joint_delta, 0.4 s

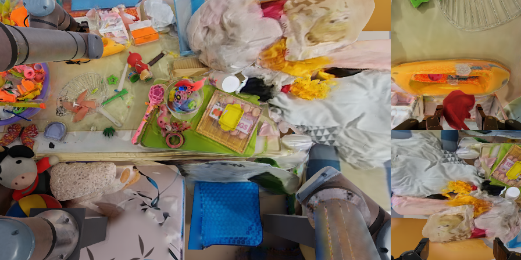R joints 45 -127 110 -95 -71 -41, 376 -478 634, 49 -2 -87, -1 100 -2, 87. L joints 82 -41 93 -164 -81 -18, 771 494 137, 40 10 -91, -23 97 1, 47. Camera 80 4 958, 31 0 -95, 0 -100 0

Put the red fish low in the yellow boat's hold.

R500500500500500500501 L499526497476500500459
